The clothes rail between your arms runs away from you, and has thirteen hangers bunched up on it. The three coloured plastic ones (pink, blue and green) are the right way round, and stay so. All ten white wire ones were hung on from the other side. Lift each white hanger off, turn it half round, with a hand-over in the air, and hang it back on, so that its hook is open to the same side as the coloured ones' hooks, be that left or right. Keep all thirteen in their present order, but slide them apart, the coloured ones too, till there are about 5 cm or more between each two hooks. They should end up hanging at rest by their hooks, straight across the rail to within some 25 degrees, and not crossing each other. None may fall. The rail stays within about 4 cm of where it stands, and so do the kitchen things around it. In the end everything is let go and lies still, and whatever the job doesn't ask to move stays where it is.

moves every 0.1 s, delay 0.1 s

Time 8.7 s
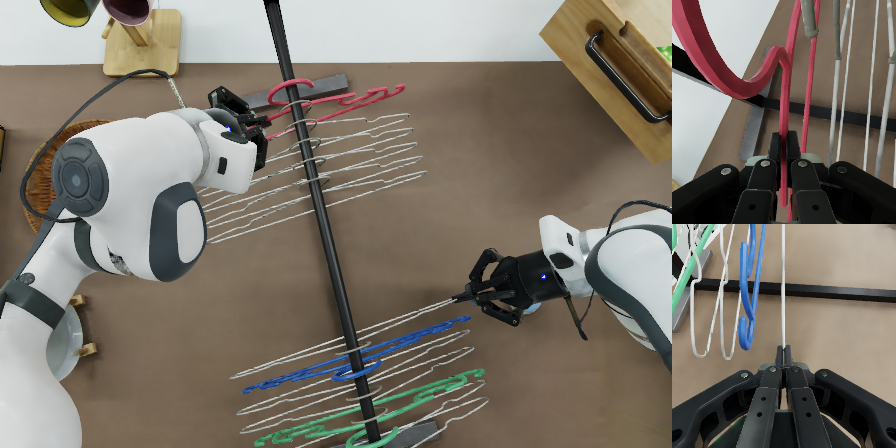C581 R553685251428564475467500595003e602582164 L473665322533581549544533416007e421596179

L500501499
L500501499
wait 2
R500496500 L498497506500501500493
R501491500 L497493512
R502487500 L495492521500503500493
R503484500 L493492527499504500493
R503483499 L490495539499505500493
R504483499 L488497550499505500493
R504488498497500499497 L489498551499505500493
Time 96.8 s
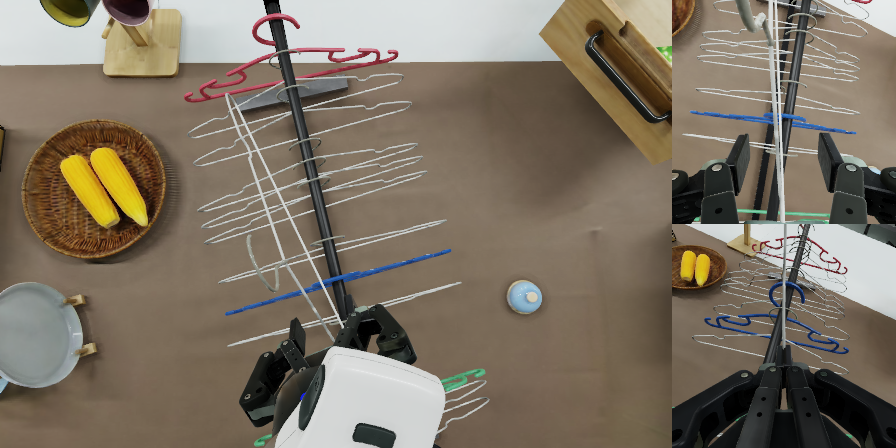C581 R514627223474557578589482543003e596609076 L500608249495588547591484539053e423583135

R500497503 L493497512504496500500
R499498502 L493495511504496500500
L493495511504496500500
L493495510504496499500
L495496508503496499500
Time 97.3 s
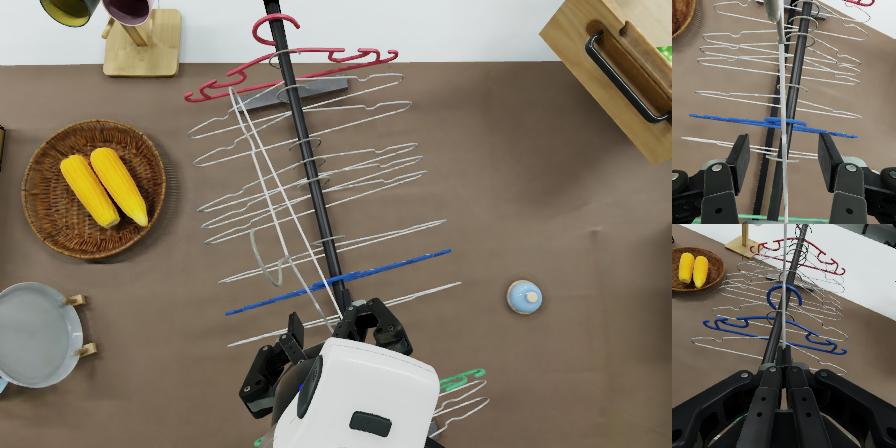C581 R514626224475556579589482542003e595609076 L499608250495588548590484540053e423583135

L496498505502497500500
L498499502
hold
hold
hold
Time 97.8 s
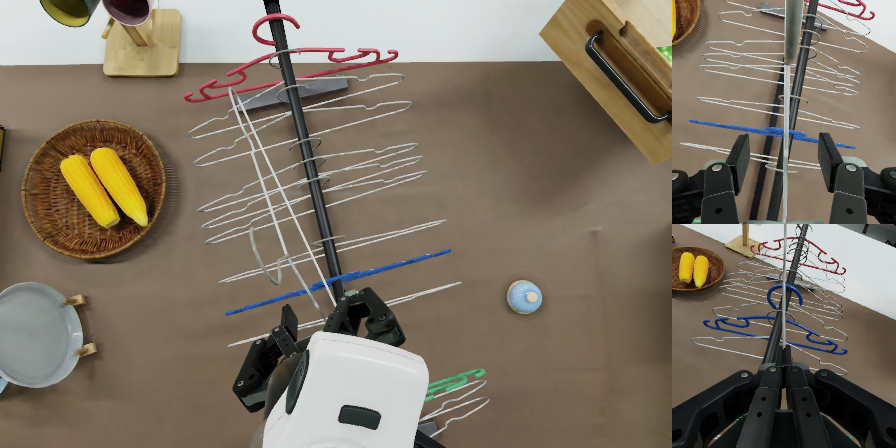C581 R514627224474557578589482542003e595608077 L498607252493586550589483542053e423583135

hold
hold
hold
L501501500500501500476
L501501500499501500476
L500500500499501500460
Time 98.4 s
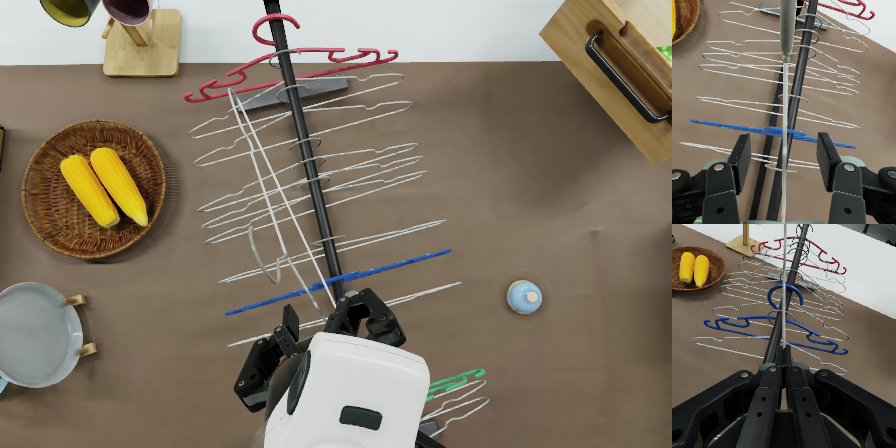C581 R514627224474557578589482542003e595608077 L498607252493586550589483542044e423583135

L500500500499501500464
L500500500500501500470
L500500500500501500483
hold
hold
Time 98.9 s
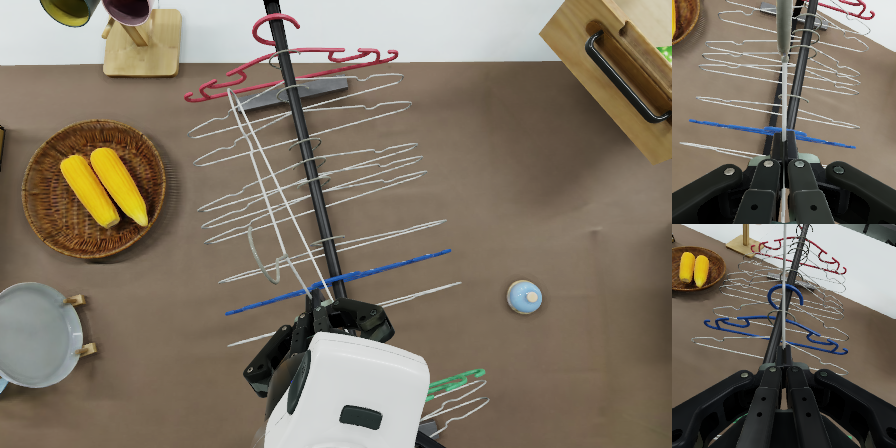C581 R514627224474557578589482542003e595608077 L498607252493586550589483542003e423583135

hold
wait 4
R500500500500499500517
R500500500500499500517
R500500500500499500517
R500501500500499500505
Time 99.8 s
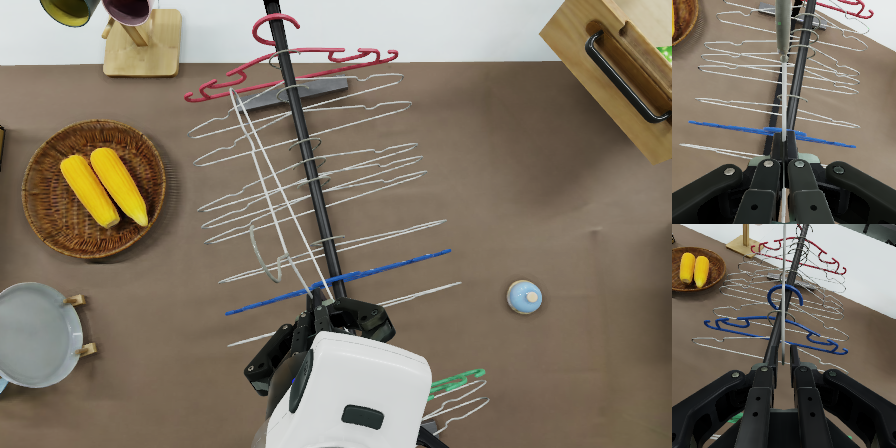C581 R514626224474557578589483542017e595608077 L498607252493586550590483541003e423583135

hold
R500502501
R501502501
R501502501
hold
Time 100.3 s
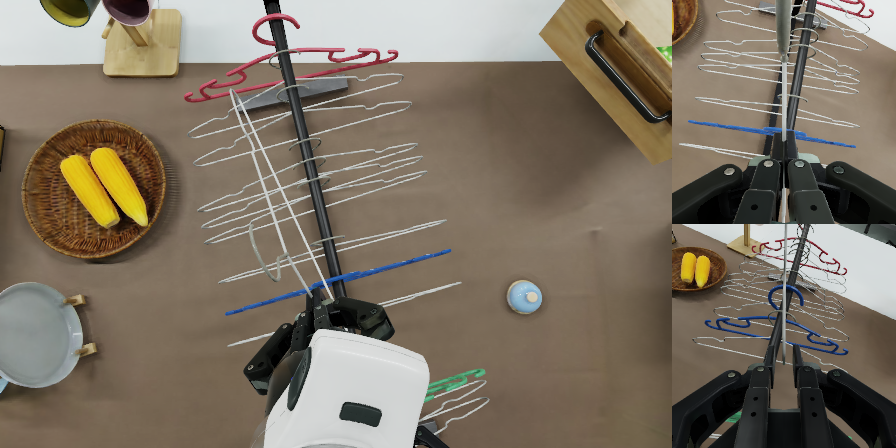C581 R514626224474557578589482543020e596608077 L498608252494587550590483541003e423583135

hold
hold
R502496492 L497497506
R503491485 L495495513
R509486480 L484495512499502500497
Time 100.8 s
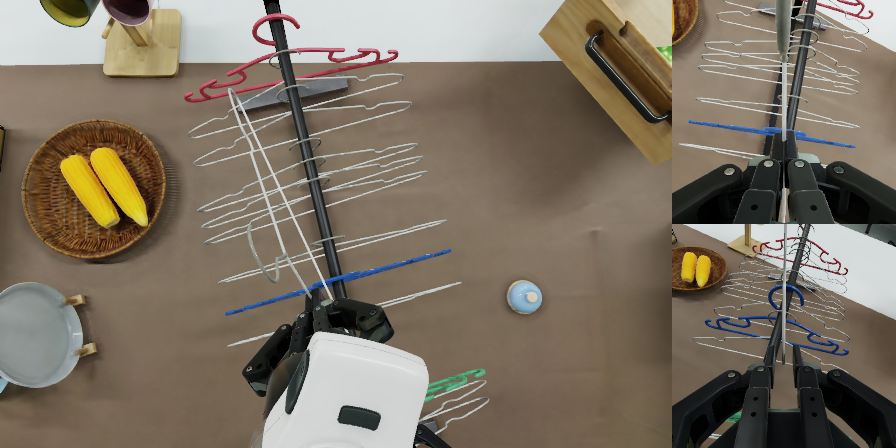C581 R514626224473557578588483543020e597608077 L497607252494586550589483541003e423583134

R516484477 L475495510499504500497
R529489499499495497500 L459497496498512501497
R540496522498488496500 L446500482498520503497
R547504549496481495508 L439503469499526505497
R545510567494475495508 L437504460500529506497
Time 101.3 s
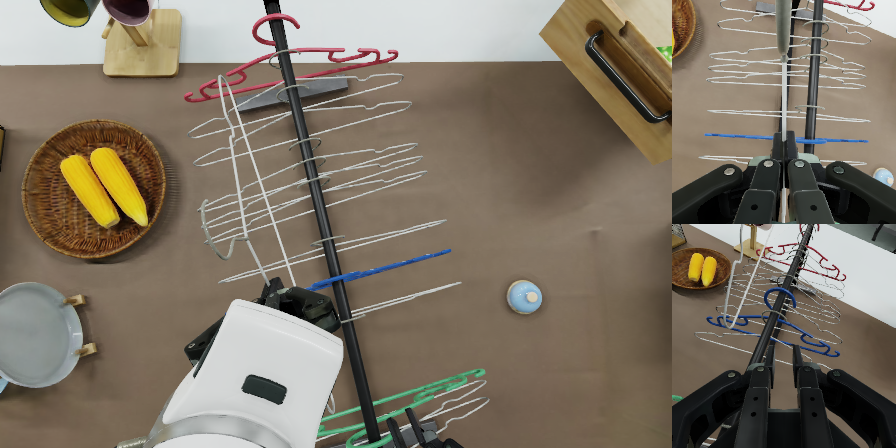C581 R522621223468556576585481550020e604607078 L485606253501588547595484528003e421583127

R537514578493471495508 L441508456500531506497
R530515584492469496500 L446511457500532506497
R524512587493469496500 L453515460500533506497
R521505589494469496500 L458517462499533506497
R519503589494468495500 L464520462499534506497
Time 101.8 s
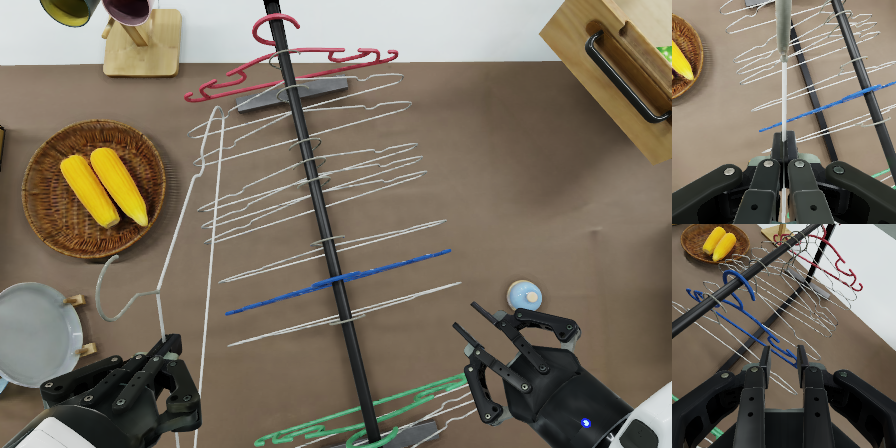C581 R541627251448564557561481577028e619587107 L462604240513589544599491489003e412587106

R518501590495468495500 L467521460498534506497
R516504591496469495500 L470523457498535506497
R514509592496470495500 L473523455498535506497
R511517593497471495500 L477524455498535506497
R510523594497472494500 L480525456498535506497
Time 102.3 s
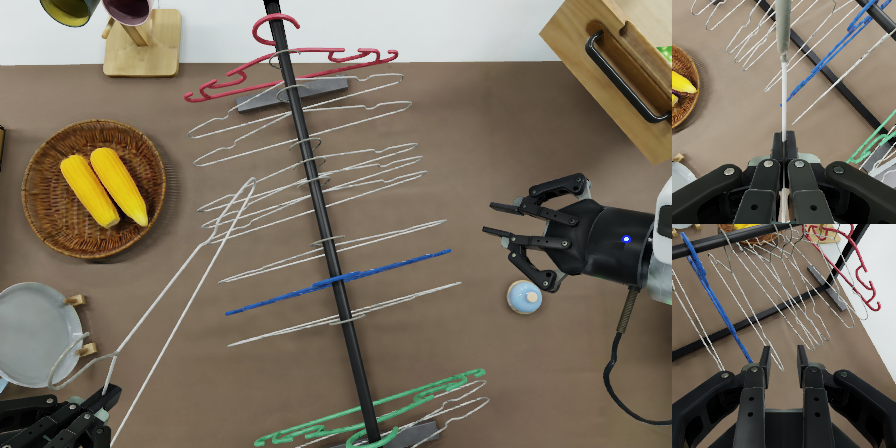C581 R551634280434569529527486595028e613580145 L447609228525589537586497449003e401592095

R508533593497473493500 L483526460498535505497
R508541592497473492500 L486527464497535504497
R509551585497474492500 L488530469497535503497
R509553580498475493500 L491531473497535503497
R499541562501480495500 L499544482497532503497
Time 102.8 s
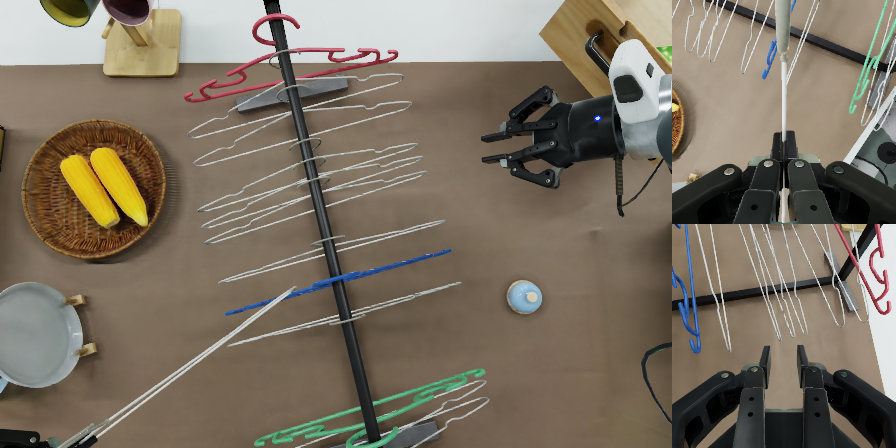C581 R557655308432573504498493600028e591594185 L439616216536590525557501418003e389598089

R487523546504485497500 L506555490498530503497
R470507525505489497500 L526563503497522503497
R463507507502493498500 L543566515498515503497
R467508499500496500500 L563559520498508503497
R474510499 L576551521498505503497
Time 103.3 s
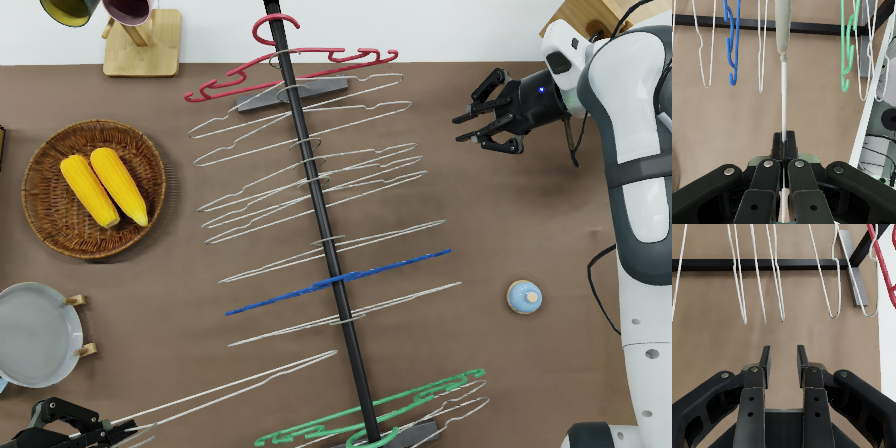C581 R551672321436576495483491598028e589615206 L444635215542590514530500405003e382598093

R481510500 L580541519498503504497
R484510500 L581535517498501505497
R485509499 L576530515497500505497
R484509498 L572528514497499504497
R485507497 L562523512497499503497
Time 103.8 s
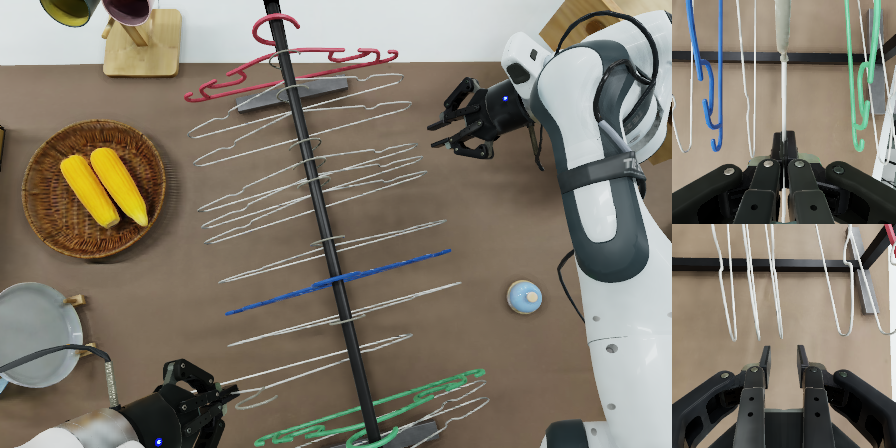C581 R543681321437577494481492598028e585618206 L473650222542590513526502404003e388589108

R487504497 L555520511497499503497
R489502497 L545516509497499503497
R491500497 L538513507497499503497
R491499497 L528509504497500503497
R491499498 L521506501497500503497
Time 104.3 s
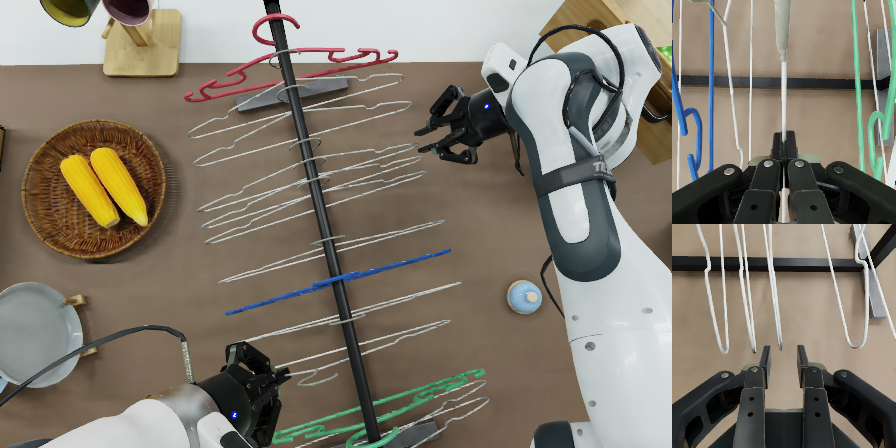C581 R539686321437577494481492598028e583619206 L486656226541590513527501404003e395585117

R490500498 L516503499497500502497
R490500498e503494497 L514502498498499502497
R492497498e504493497 L513502497498500502497
R496494497 L513503497498500502497
R502491497 L511503497498500502497
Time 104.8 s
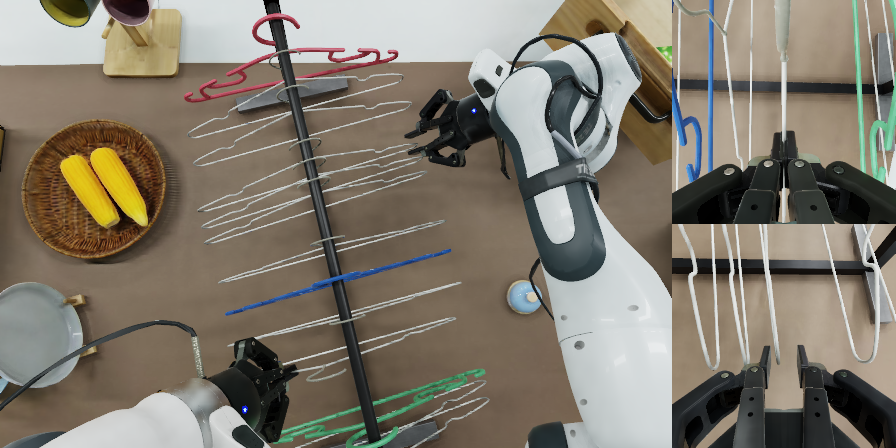C581 R535689321436577495482491598028e582620206 L487656227541590512527501404003e396584119

R504490497 L508503499498500502497
R504489497 L503502500
R503489497
R502489497 L497500499
R501490497 L496499498
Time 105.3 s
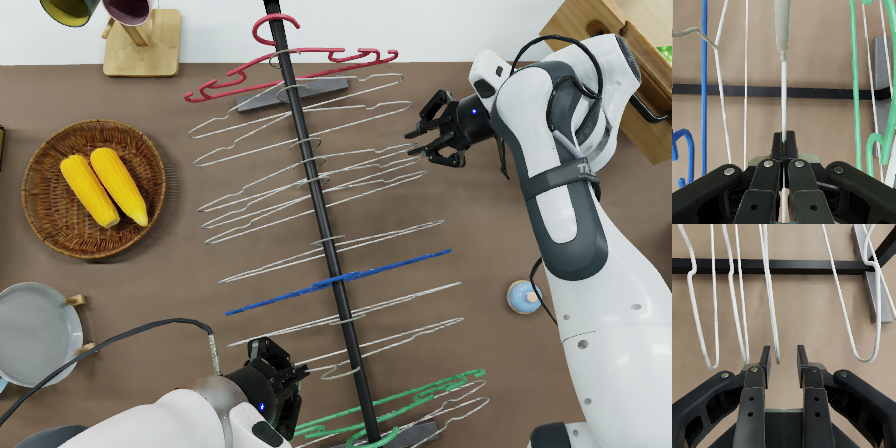C581 R535688321435576495482491598028e583619206 L491657227540591511527500404003e398583121

R501493497 L496499498
R500497496 L496499499
R500500497 L496500499
R500502498 L496500499
R500502499 L496500500
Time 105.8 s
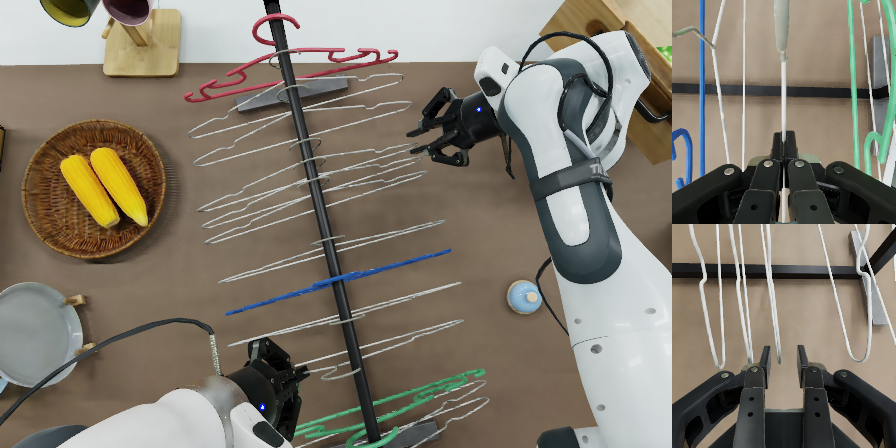C581 R536686320435576495482491598028e584618206 L491657226540591510527499404003e398583121

L496499500
L497500500
L497500500
L498501500
L498501500
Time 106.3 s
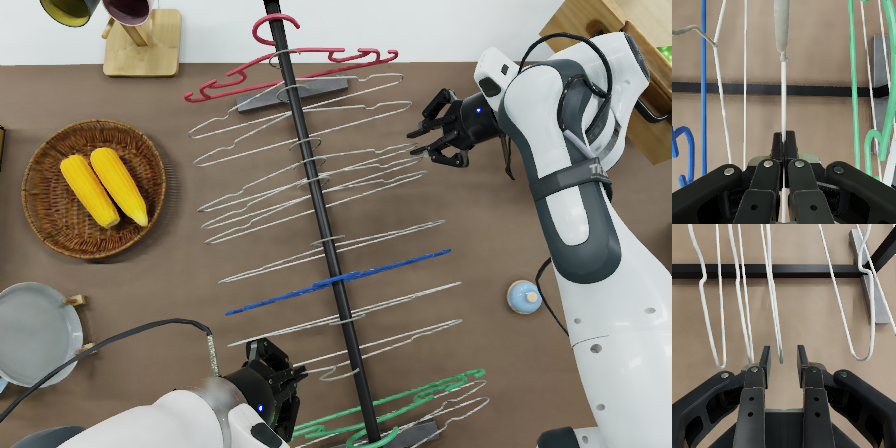C581 R536686320435576495482491598028e584618206 L490656226539591510527499404003e398583121

L499502499
L499502499
R499500500501500500472 L505505500500500499496
R499500500501500500472 L510508502500500497496
R500500500501500500473 L515511504501500496496
R500500500501500500488 L520514506501500496496
L523516506501501496496
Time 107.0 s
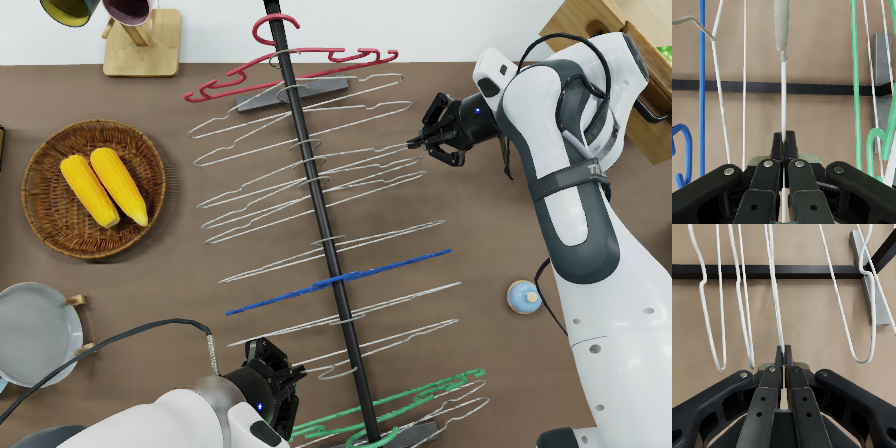C581 R535686320435576495482491598004e583618206 L490658226539591510527499404003e398583121

L525518505500501497496
L523518504500501497496
L520517504501501497496
R501496501 L517516503501501496496
R501492501 L515516502501501496496
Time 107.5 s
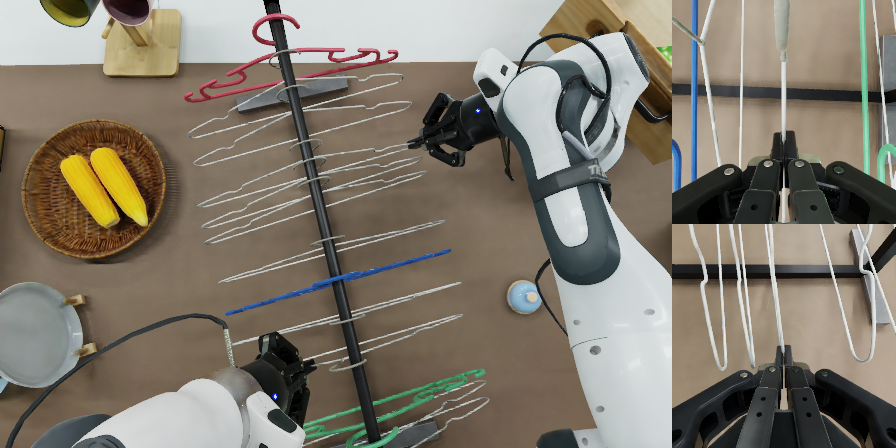C581 R536686320435576495482491598004e583617205 L493664228539591510528499404003e400583124

R502488501 L514511502501502497496
R502485501 L513507502501502497496
R502484500 L513503502502502497496
R502484500 L513503502502502497496
R501488499 L513503502501502497496
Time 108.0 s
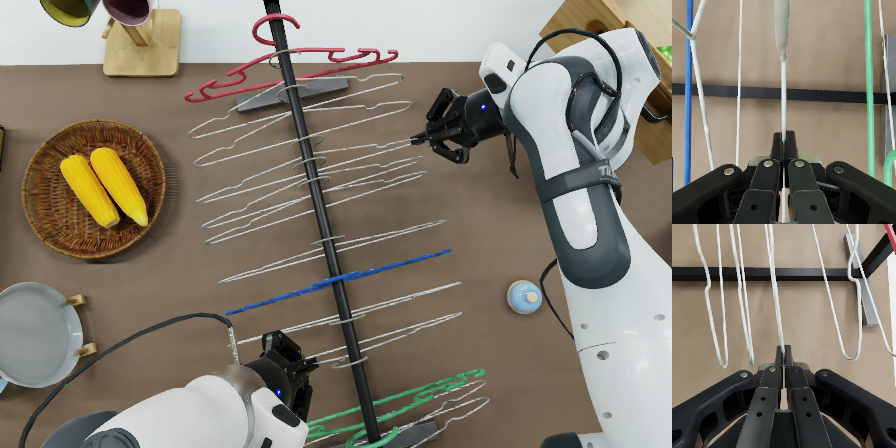C581 R537682321435576497483489598004e584616205 L494667228540591510528499404003e401582126

R500493498 L512503501501502497496
R500496498497499499497 L510503501501502497496
R500498497497499499497 L507502501
R500498497497499499497 L504501501
R500498497497499499497
